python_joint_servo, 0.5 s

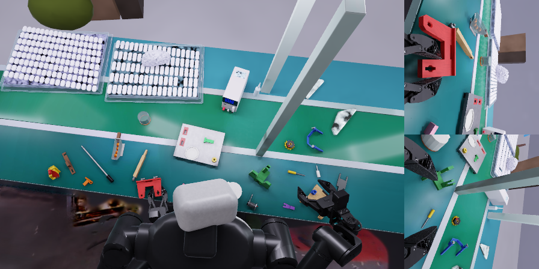R joints 33 -7 -61 -138 -1 43 78, 258 -452 239, 74 30 -60, 36 -93 -2, 92. L joints 43 22 -25 -93 10 -35 38, 227 238 26, 93 19 -31, 20 -98 0, 38. Camera 49 -5 1389, 34 2 -94, 5 -100 0
right.servo_j([0.570, -0.127, -1.057, -2.410, -0.024, 0.747, 1.361])
right.gripper.move(0.092)
left.servo_j([0.755, 0.376, -0.433, -1.619, 0.178, -0.617, 0.661])
left.gripper.move(0.038)

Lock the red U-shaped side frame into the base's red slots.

left.servo_j([0.834, 0.427, -0.415, -1.789, 0.170, -0.540, 0.698])
left.gripper.move(0.000)
